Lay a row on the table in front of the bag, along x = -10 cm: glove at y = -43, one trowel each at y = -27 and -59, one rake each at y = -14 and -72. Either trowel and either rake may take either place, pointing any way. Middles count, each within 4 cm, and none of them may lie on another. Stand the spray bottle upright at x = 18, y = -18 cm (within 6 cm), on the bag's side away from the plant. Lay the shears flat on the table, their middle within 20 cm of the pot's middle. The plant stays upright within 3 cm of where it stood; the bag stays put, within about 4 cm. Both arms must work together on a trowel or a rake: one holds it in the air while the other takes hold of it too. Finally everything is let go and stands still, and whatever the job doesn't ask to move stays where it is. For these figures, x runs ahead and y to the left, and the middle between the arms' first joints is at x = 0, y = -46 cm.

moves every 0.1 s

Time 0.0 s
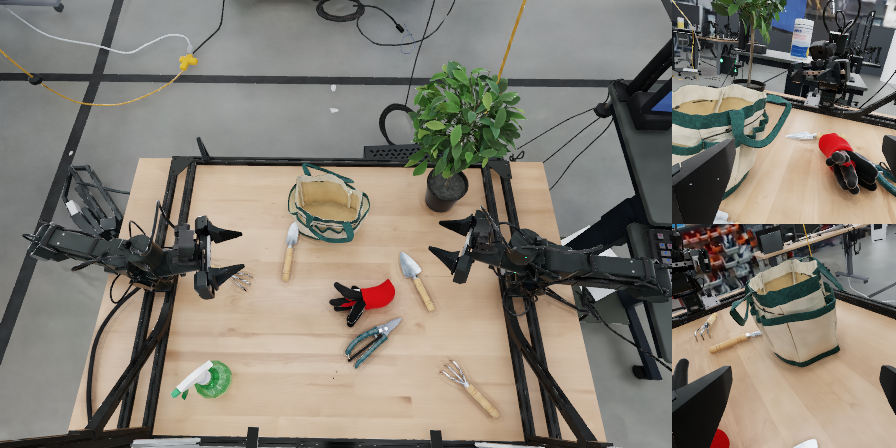C565 R559719341410521537542524588080 L449707327598499521521482404080

L500502501501500502500
L501507502505500506500
L502513504510500513500
L501521507515500520500
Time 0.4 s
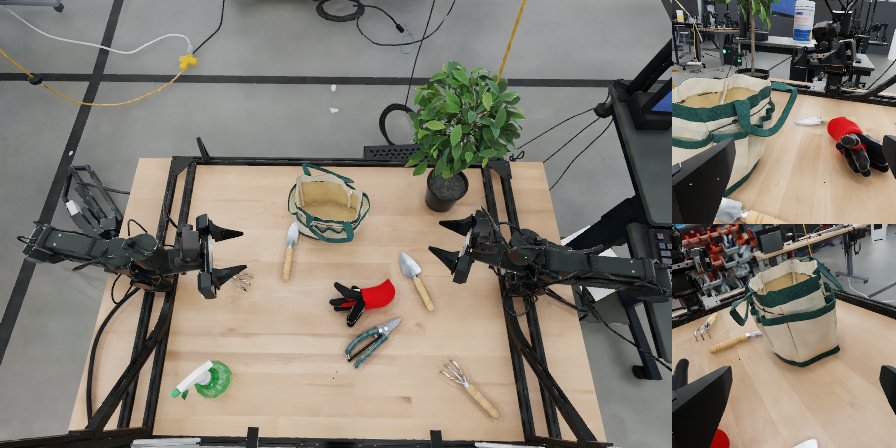C565 R559719341410521537542524588080 L449711328597509522522493403080

L499527509517501525500
L495532511518503530500
L490535512517505534500
L484537512515507537500
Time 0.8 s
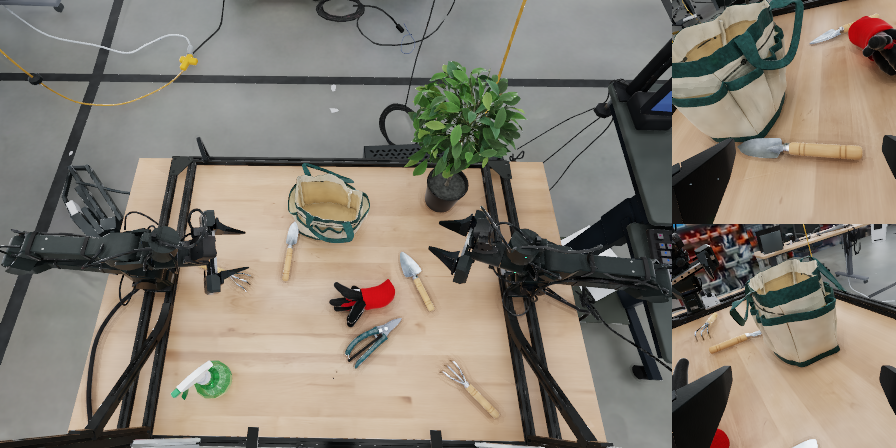C565 R559719341410521537542524588080 L447724332587544523513525404080

L478536510511508538500
L473533507506510537500
L469529502500511536500
L468523499495512533500
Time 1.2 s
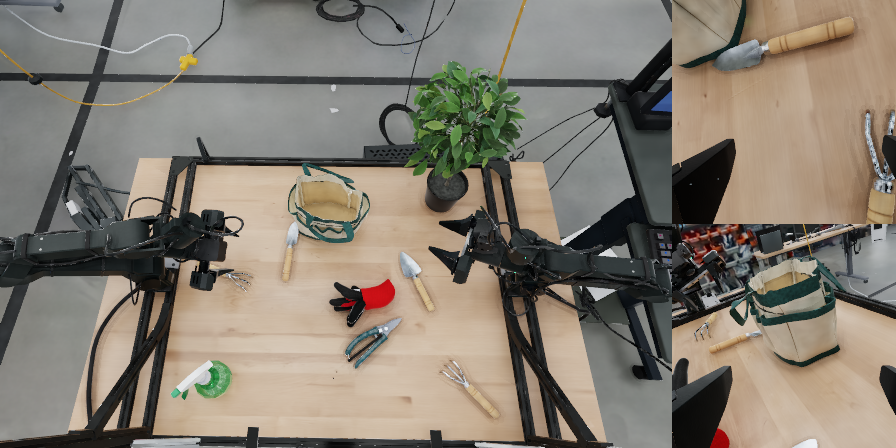C565 R559719341410521537542524588080 L436736335558580517485531406080

L469517495492511529500
L471511493490510525500
L475505491488508520500
L480501492488506515500
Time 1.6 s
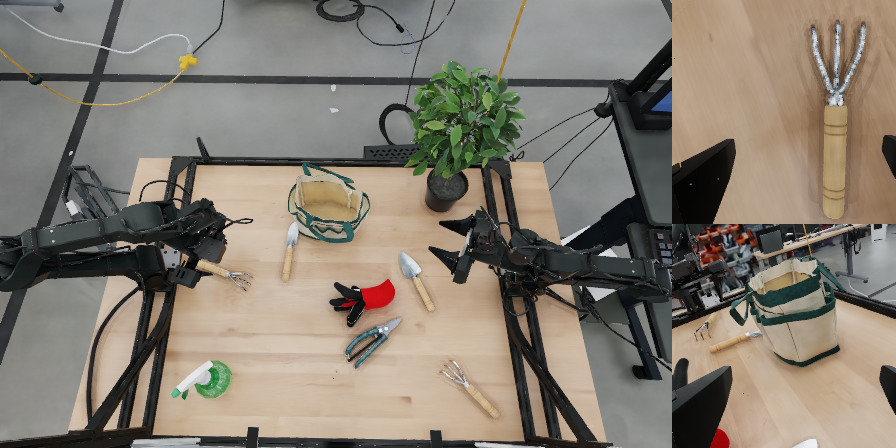C565 R559719341410521537542524588080 L425740332529596498466509406080

L486500492491505510500
L492499495494503506500
L497499498498501502500
hold
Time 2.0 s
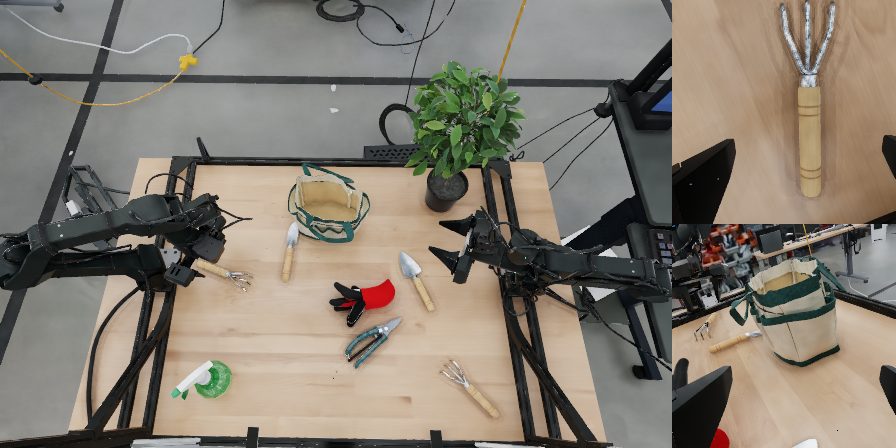C565 R559719341410521537542524588080 L422740330522597490463499407080

hold
hold
hold
R500500499
R499500498501498497500
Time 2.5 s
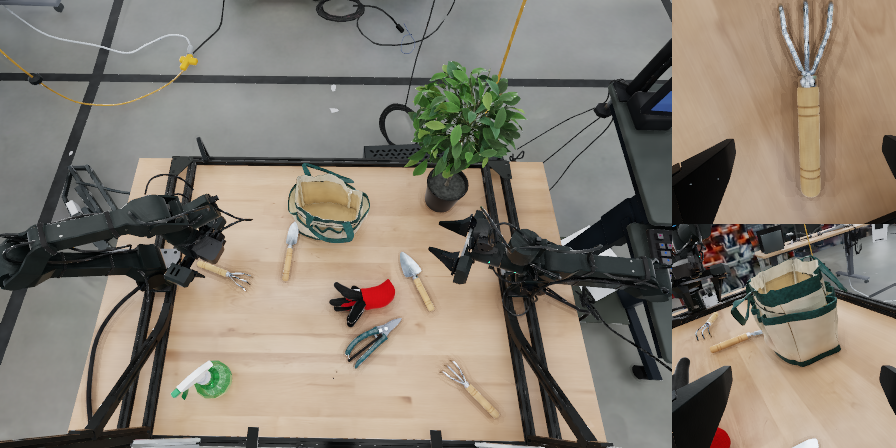C565 R559719341410521537542523588080 L422740330522597491462500407080

R497499496502496493500
R495497493503494490500
R493497490503493488500
R491498488503491486500
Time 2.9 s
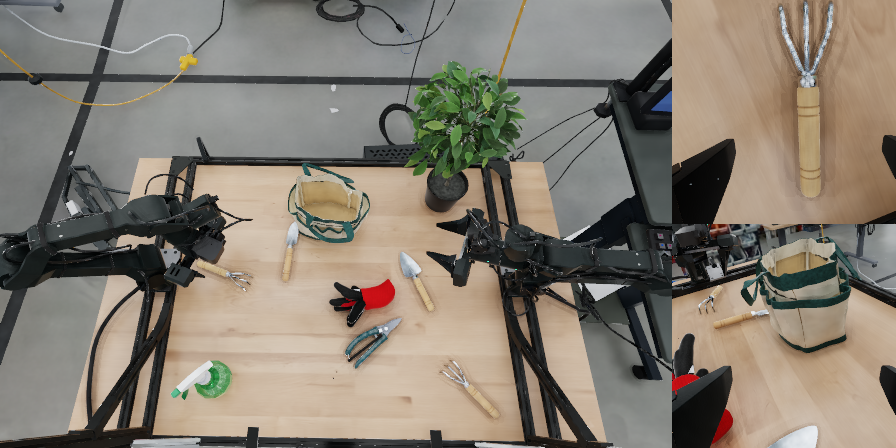C565 R558718339410531532538515591080 L422740330522597491462500407080

R488499486504489484500
R486500485504487482500
R484501484504486481500
R482503483504486480500
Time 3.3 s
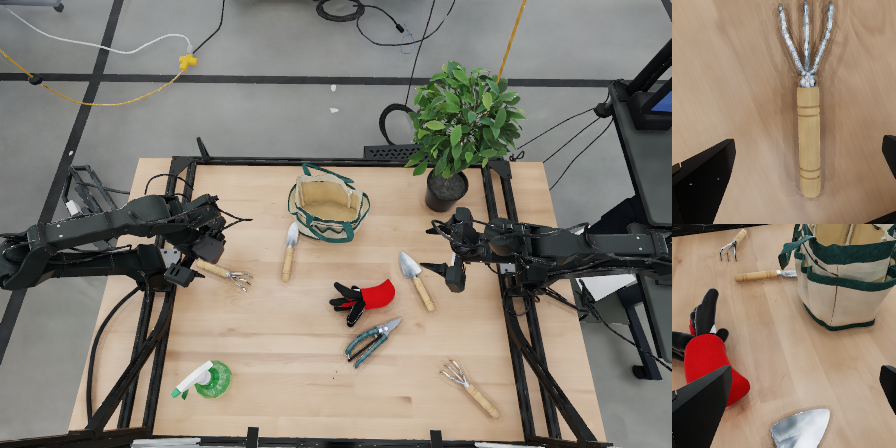C565 R551718332418554517521501598080 L422740330522597491462500407080

R480505482503485480500
R479508481503484481500
R479510482502484481500
R479513481501483481500
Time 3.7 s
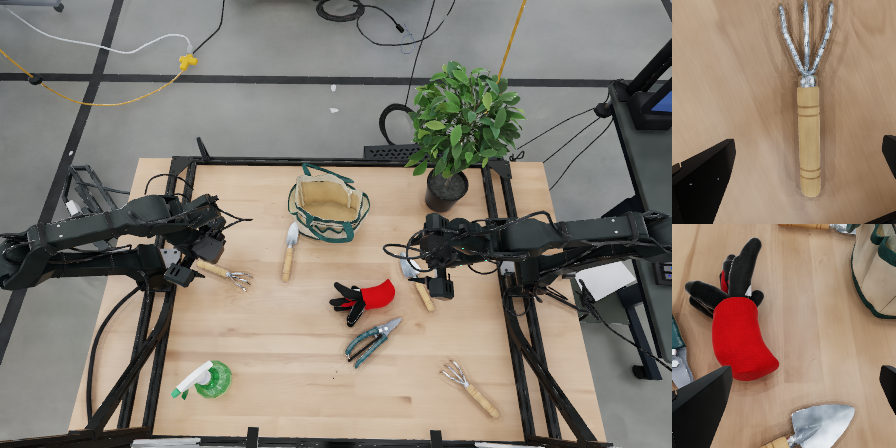C565 R543723325434575504499494600080 L422740330522597491462500407080

R479514481501484483500
R481516481500485484500
R482516483500486486500
R485516485499488487500
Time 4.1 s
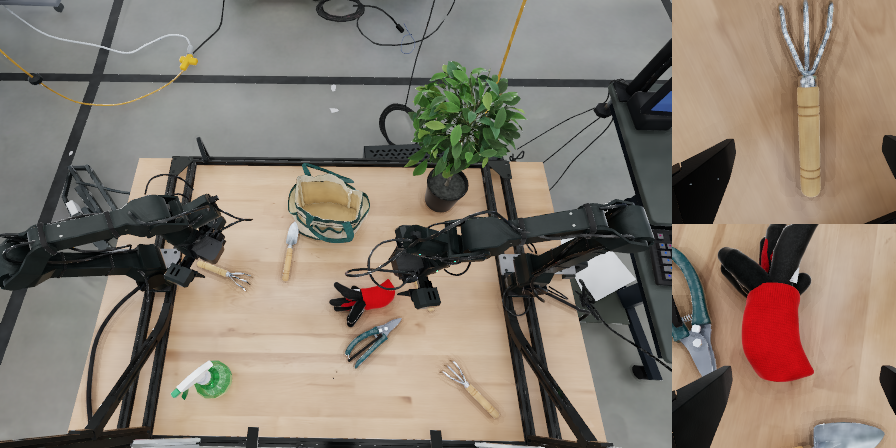C565 R535729318453588492477497597080 L422740330522597491462500407080

R488516486499490489500
R490513489499492491500
R493510492500494493500
R496506495500496496500
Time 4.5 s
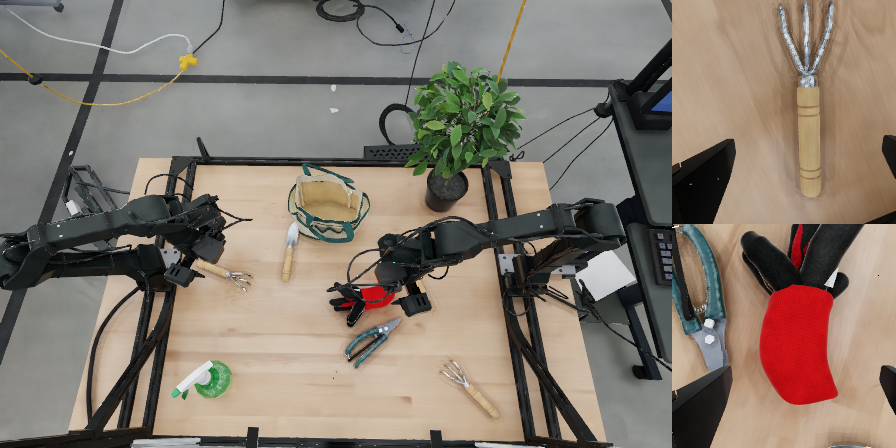C565 R532734315465593487467501595080 L422740330522597491462500407080

R498502497
hold
hold
hold
hold
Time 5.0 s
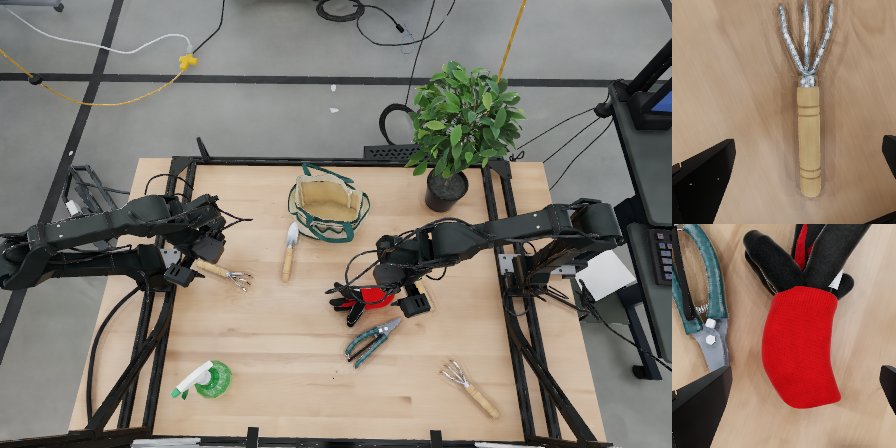C565 R532735314465593487467501594080 L422740330522597491462500407080

R499504498 L500505499499500500487
R497510497500499500500 L501510498500499500487
R497513496 L501512497500499500479
R497513497 L501511497500499500486
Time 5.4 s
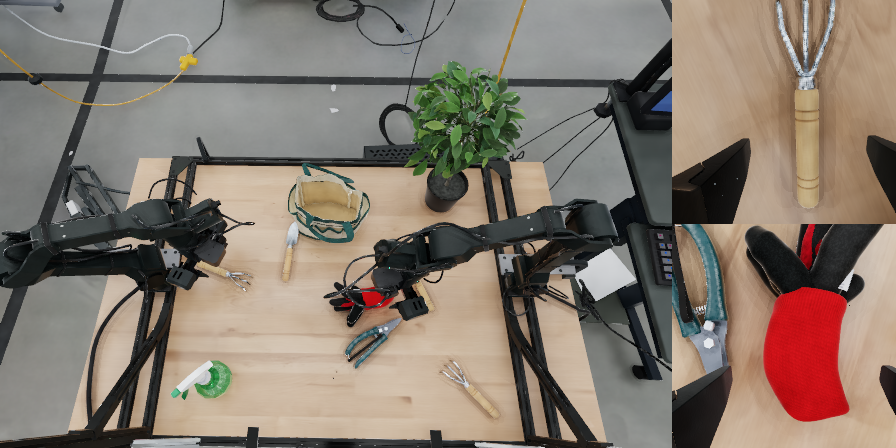C565 R531738313466593486465501594080 L423744330522597491464499407060

R496512498 L501511497500499500482
R495512498 L502511497500499500488
R495512498 L502511498500499500493
R496513498 L502511498
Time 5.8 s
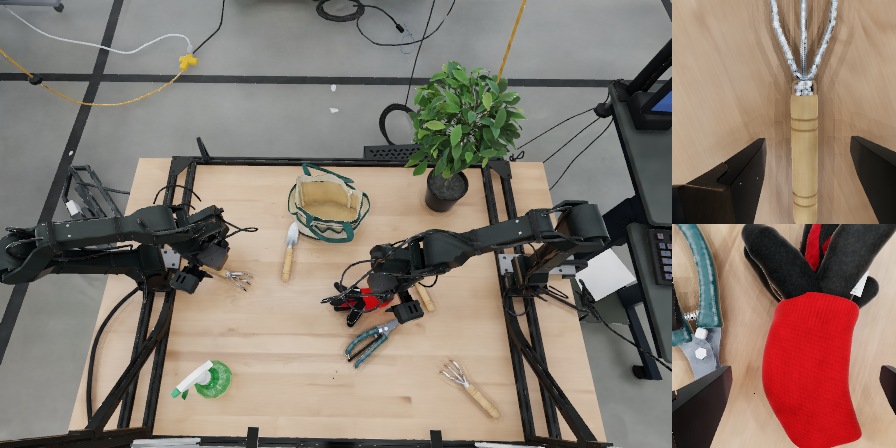C565 R529742312466593486465501594080 L423747329522597491464499407045

R495512498 L502512499
R495512499 L503511499
R497507499 L502507500
R498506500 L501505499
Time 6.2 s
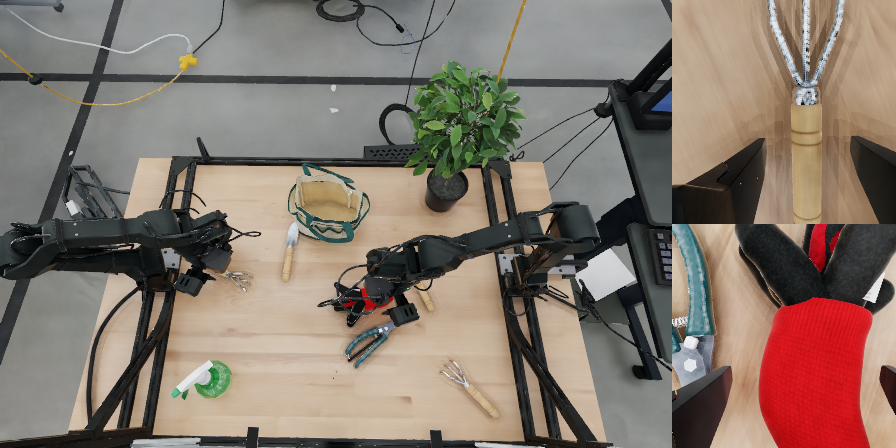C565 R527747311466593486465501594080 L424752328522597491464500407045

R498507500 L501505500
R498507499 L502506500
R498506499 L501506499
R499504500500500500460 L501503499500500500460
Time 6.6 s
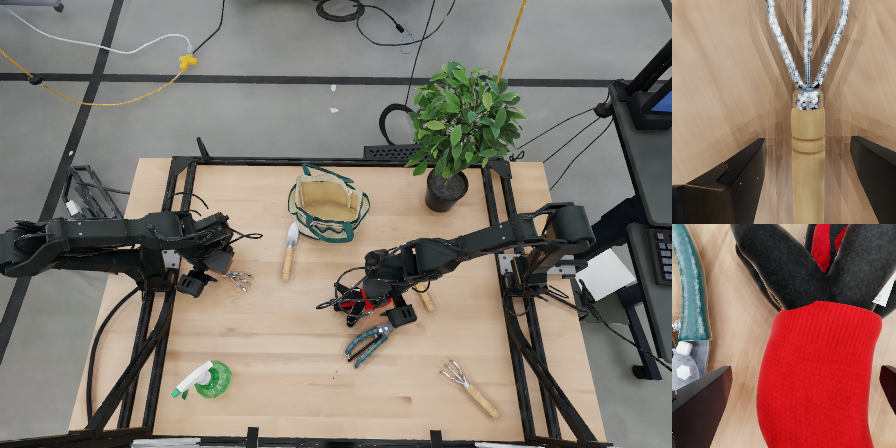C565 R526749311466593486465501594074 L424754328522597491464500407039

R500502500500500500460 L501501500500500500460
R500500500500500500460 L500500500500500500468
R500500500500500500460 L500500500500500500485
R500500500500500500460 L500500500500500500485
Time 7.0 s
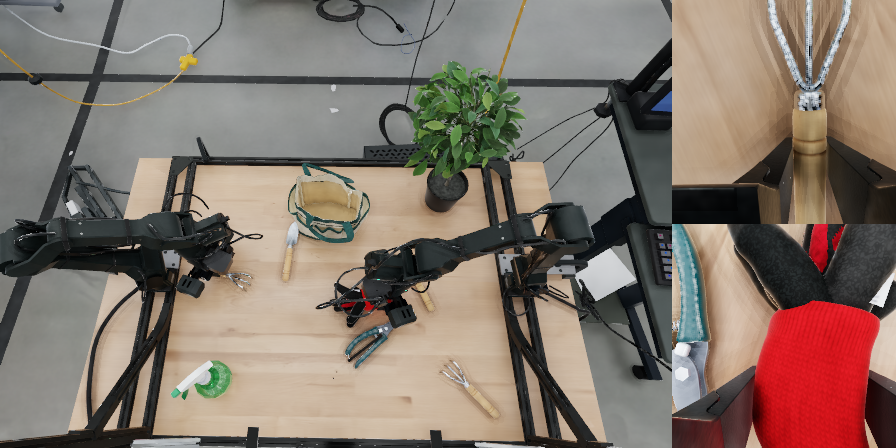C565 R526749311466593486465501594049 L424754328522597491464499407016

R500500500500500500460 L500500500500500500485
R500500500500500500460
R500494500 L500494500
R500489500 L500489500
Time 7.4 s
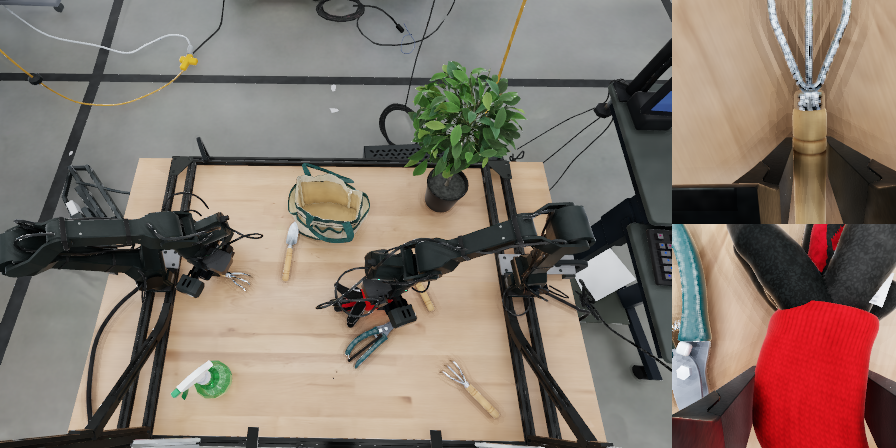C565 R526749311466593486465501594049 L424753328522597491464500407016

R500486500 L501486501
R500486500 L500486500
R499486500 L501485500
R500486500 L501486500
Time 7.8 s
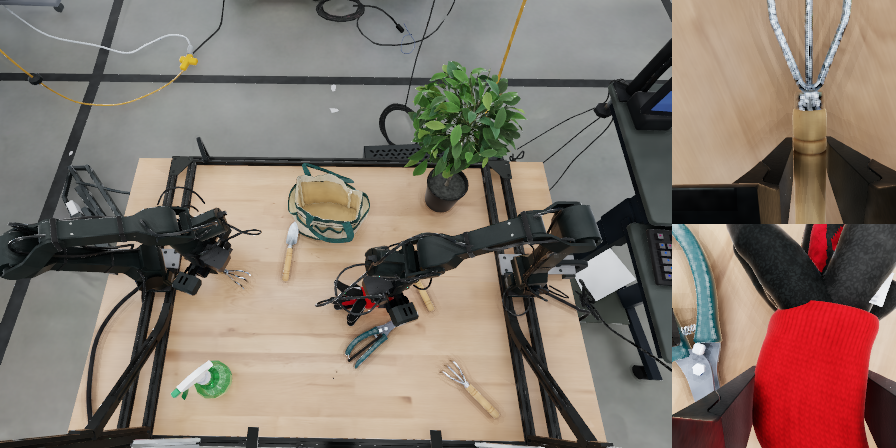C565 R526743311466593486465501594049 L424747328522597491464499407016

R500491500 L500492500
R500496500 L500497500
hold
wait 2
R495500498500499500490 L500500494500506500490
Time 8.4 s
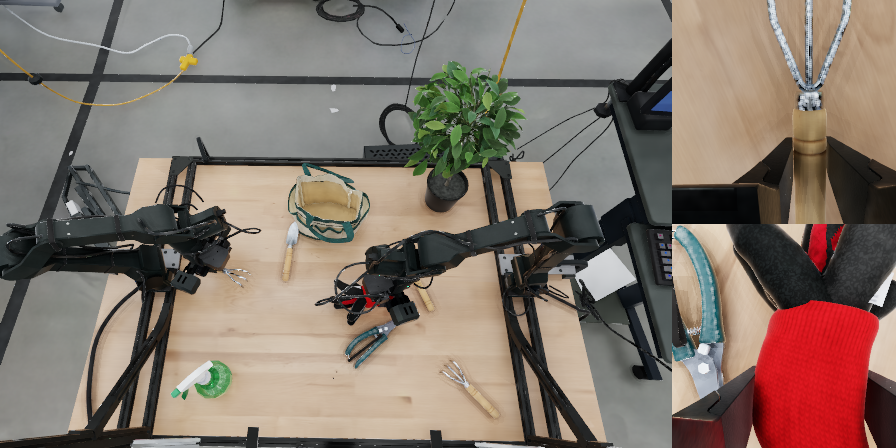C565 R526741311466593486465501594049 L424746328522597491464499407016

R490500495500498500490 L500501488500511500490
R487500493500497500490 L499501485500514500490
R487500493 L498501485499515500490
R487501493500497500490 L499500485500515500490
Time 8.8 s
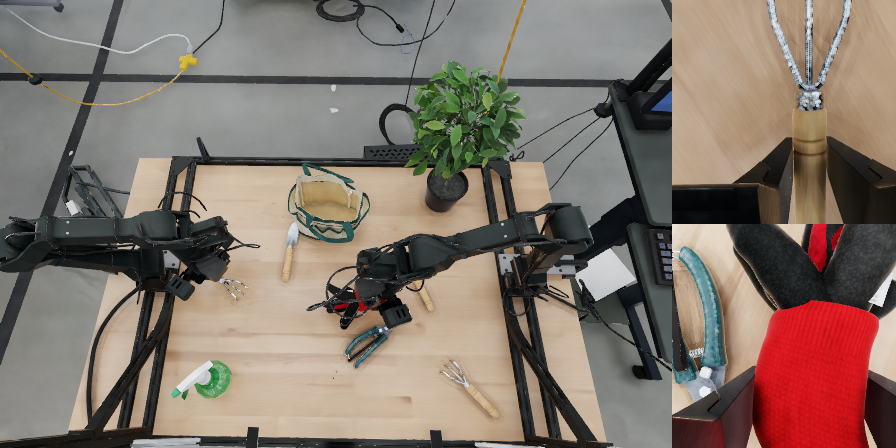C565 R521741309466593485462501593049 L424746322520597487446499416016

R487501493 L500500485500515500490
R487500493500498500490 L499501484500515500490
R488500494500497500490 L499500485500514500490
R487500494 L499500484500515500490
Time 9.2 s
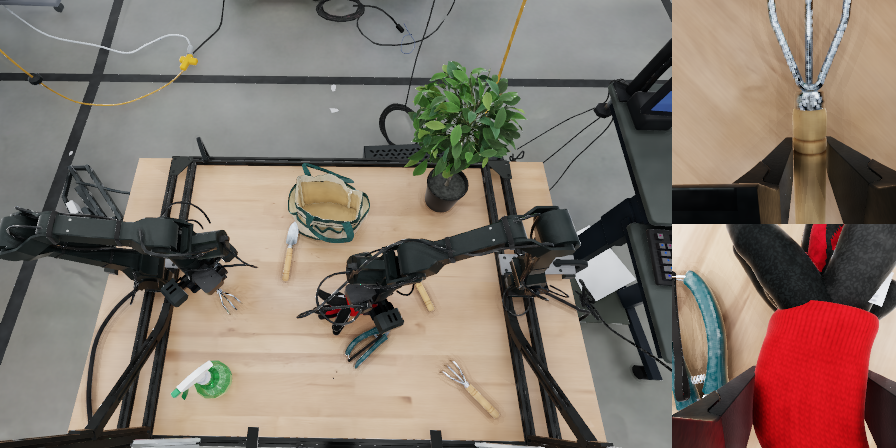C565 R516741306466593484459501591049 L423746316516597483431499428016

R487500494500498500490 L500500485500515500490
R487500493500498500490 L499501485500515500490
R488500494500497500490 L499500485500514500490
R488501493 L499500485500514500490
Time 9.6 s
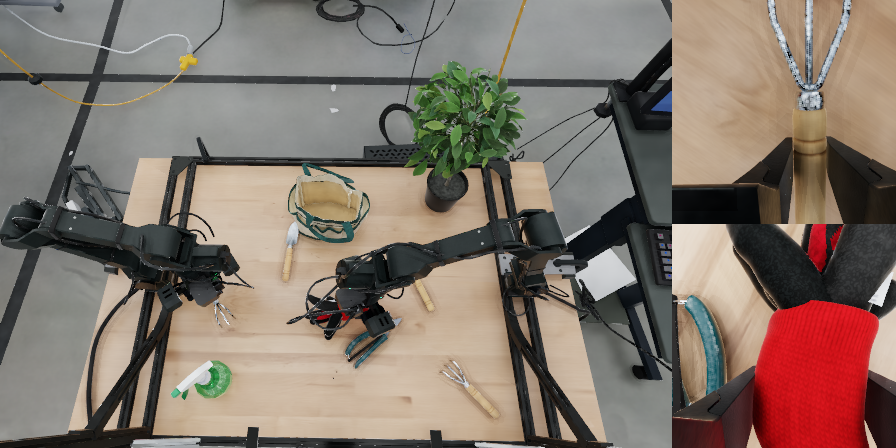C565 R511742304467593483457501590049 L423746311513597481419499441016

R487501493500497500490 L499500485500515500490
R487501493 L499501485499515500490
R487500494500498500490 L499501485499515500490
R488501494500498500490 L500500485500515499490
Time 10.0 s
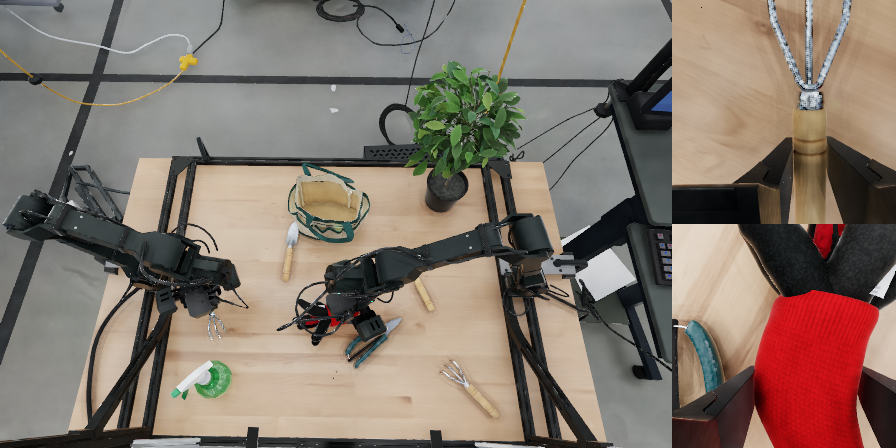C565 R506742301467593482454501589042 L422746305508597477408499461016

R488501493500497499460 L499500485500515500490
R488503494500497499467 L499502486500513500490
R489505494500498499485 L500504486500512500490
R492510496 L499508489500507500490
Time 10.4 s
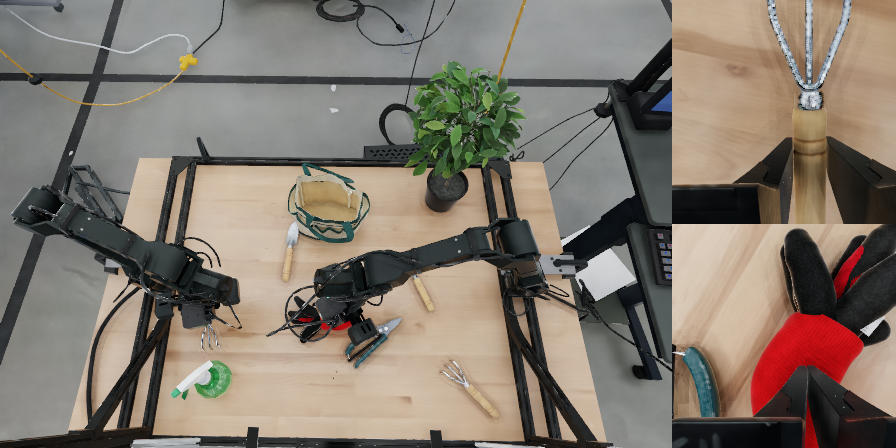C565 R500742298468593481451501587000 L422748299504597476402499478016

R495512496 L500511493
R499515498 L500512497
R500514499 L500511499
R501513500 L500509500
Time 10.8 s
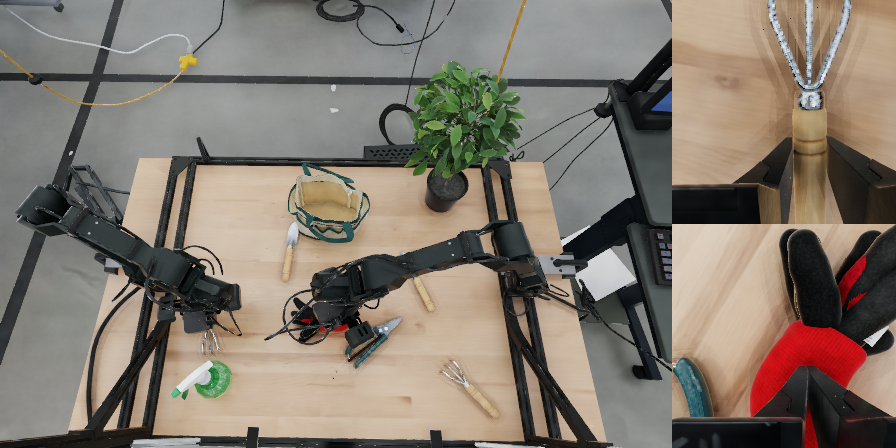C565 R499745297467592480450501587000 L422752298504597476402499479016

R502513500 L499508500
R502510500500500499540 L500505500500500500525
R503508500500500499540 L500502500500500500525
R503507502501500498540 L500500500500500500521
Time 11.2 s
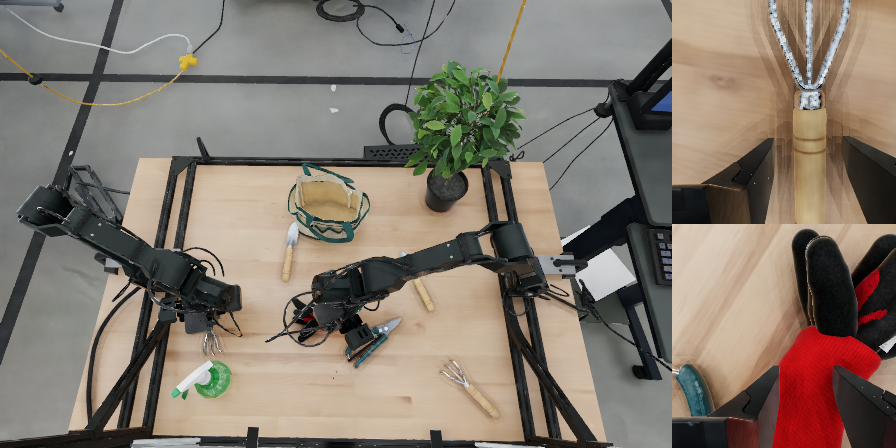C565 R499746296466591478449501586034 L422753298504597476402499479037

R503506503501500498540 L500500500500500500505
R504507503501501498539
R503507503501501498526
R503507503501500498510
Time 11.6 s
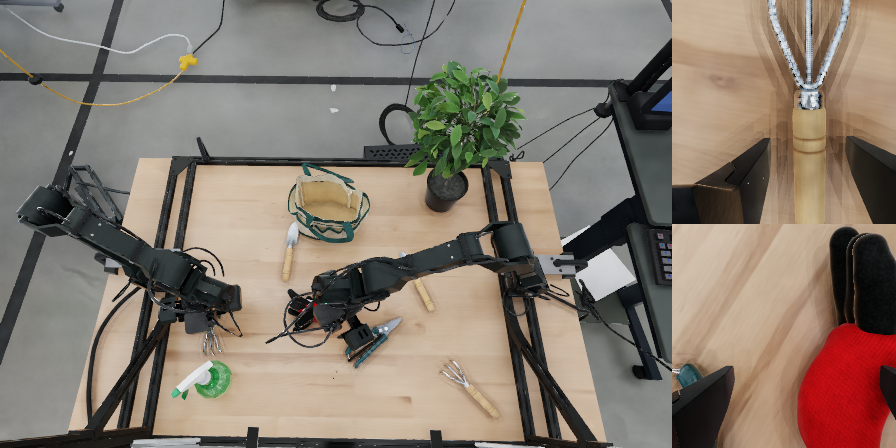C565 R499746296466592479449501586078 L422753298504597476402499479040

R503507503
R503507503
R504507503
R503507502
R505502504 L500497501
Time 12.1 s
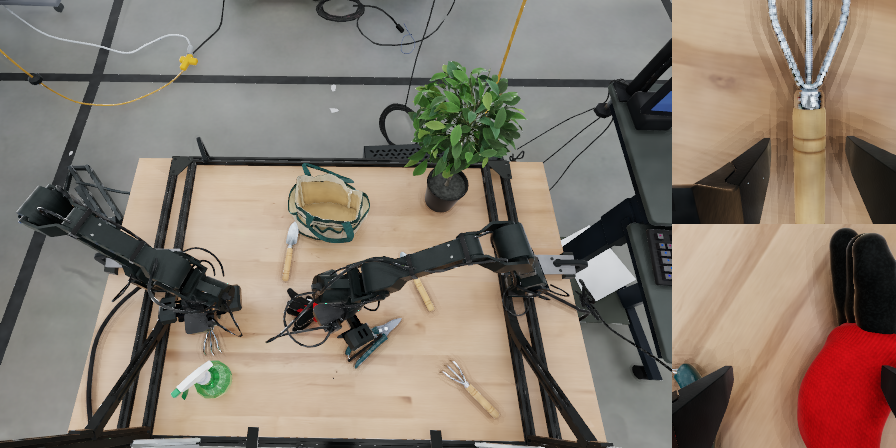C565 R498746296465591479449500586079 L422753298504597476402499479040

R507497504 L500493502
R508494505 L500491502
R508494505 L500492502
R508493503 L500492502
